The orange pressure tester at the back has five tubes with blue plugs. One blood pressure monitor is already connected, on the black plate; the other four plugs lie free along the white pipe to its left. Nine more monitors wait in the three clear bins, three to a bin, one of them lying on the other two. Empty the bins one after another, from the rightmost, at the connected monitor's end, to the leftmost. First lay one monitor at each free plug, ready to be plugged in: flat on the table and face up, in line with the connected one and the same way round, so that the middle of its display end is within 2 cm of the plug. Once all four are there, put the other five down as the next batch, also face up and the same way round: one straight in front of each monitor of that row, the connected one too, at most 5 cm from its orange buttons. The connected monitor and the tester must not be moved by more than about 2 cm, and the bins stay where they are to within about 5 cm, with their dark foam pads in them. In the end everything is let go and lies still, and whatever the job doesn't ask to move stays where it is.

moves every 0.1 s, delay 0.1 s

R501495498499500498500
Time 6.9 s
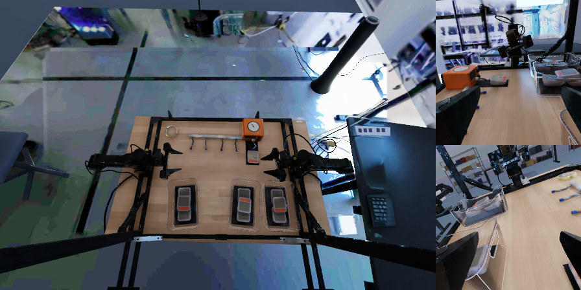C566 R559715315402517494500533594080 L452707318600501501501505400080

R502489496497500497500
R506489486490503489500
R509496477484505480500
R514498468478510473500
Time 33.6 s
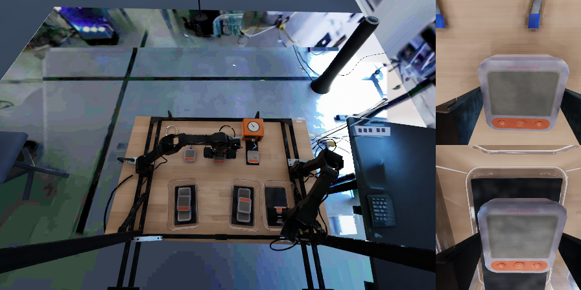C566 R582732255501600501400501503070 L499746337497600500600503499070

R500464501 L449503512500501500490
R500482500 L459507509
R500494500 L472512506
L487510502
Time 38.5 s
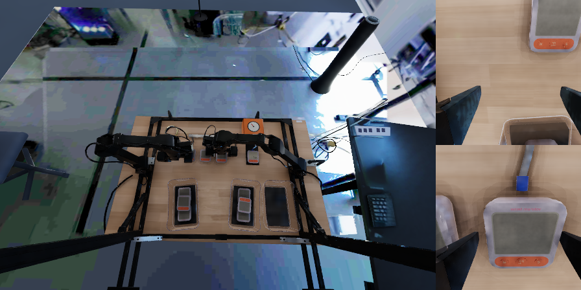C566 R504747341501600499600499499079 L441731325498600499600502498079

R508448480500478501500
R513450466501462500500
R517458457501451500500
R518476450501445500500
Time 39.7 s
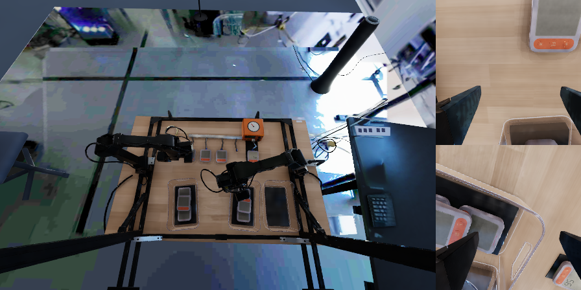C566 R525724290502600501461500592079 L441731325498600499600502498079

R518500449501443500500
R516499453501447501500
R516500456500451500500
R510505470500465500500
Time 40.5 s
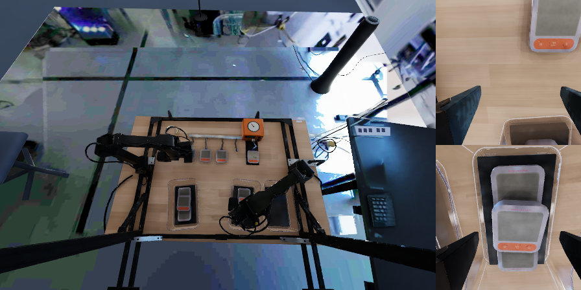C566 R536726264502600501401501511079 L441731325498600499600502498079

hold
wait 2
R500503504500502500500
R502506508501503500500
R502516508500503500500
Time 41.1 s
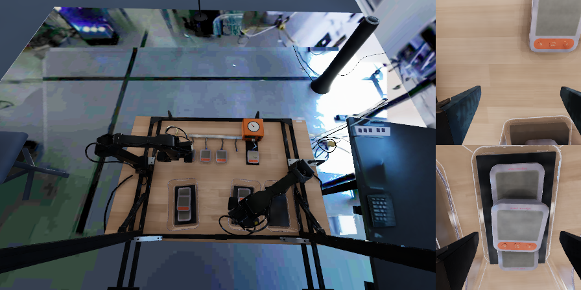C566 R536727264502600501401502513079 L441731325498600499600502498079

R501524507500502500500
R500526504
R500522501
R499513500
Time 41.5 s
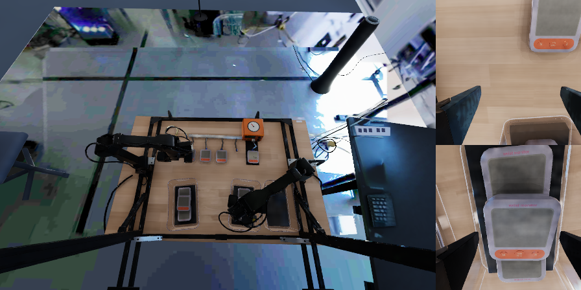C566 R536736267502600501401502516079 L441731325498600499600502498079

R500508500
R500503500500501501477
R500502501500500501477
R500501501500500500486
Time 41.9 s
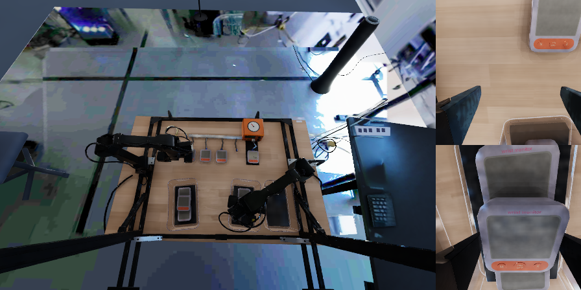C566 R536739267501600501401501516071 L441731325498600499600502498079

R500500501500500499488
R500485501500500500488
R500472500500500500488
R500462500
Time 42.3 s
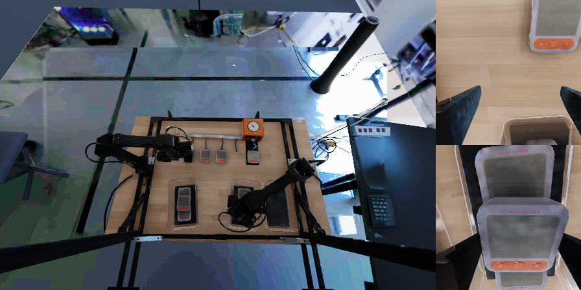C566 R536735267501600500401501516070 L441731325498600499600502498079

R501458501
R500469501
R500483501
R499494500
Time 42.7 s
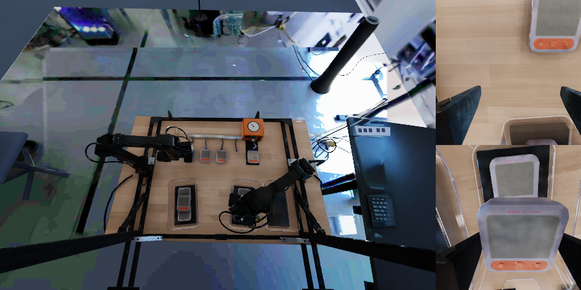C566 R536722267501600501401501516070 L441731325498600499600502498079

R500497500
hold
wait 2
R501500503500503500490
R500500505500506500490
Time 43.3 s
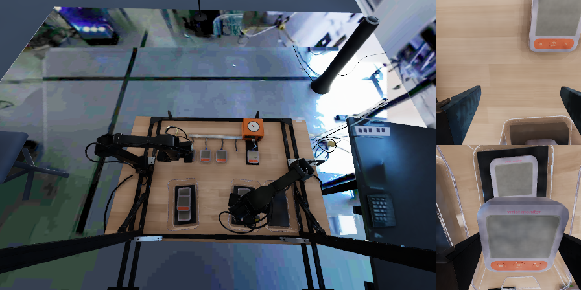C566 R536721267502600501401501516070 L441731325498600499600502498079

R499501517500519500490
R498500527500531500490
R498500539500545500490
R498500545500553500490
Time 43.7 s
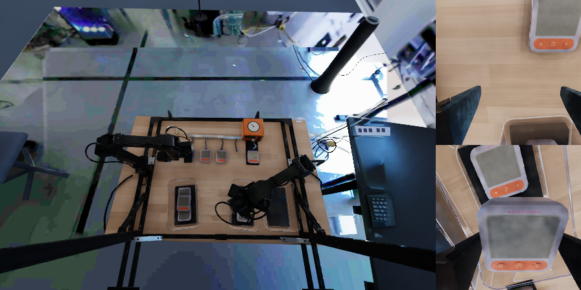C566 R536721274502600501411501546070 L441731325498600499600502498079

R498501549500557500490
R497500549499557500490
R497500549499557500490
R498500549499557500490
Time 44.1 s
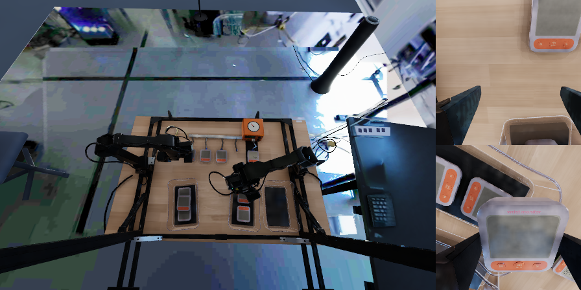C566 R534721293502600500470500595070 L441731325498600499600502498079

R498501549499557500490
R497503549500557500490
R497516549500557500490
R497527549500557500490
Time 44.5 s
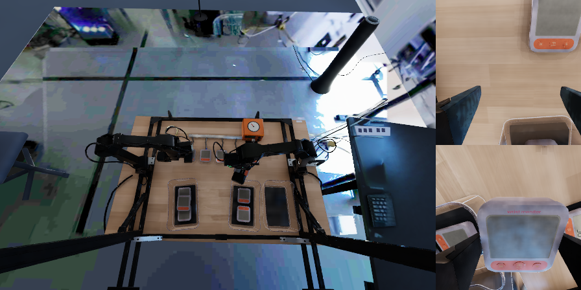C566 R532722313502600500548499588070 L441731325498600499600502498079

R497539548499557500490
R497544548499556501490
R498544541500548500490
R498540534500540500490
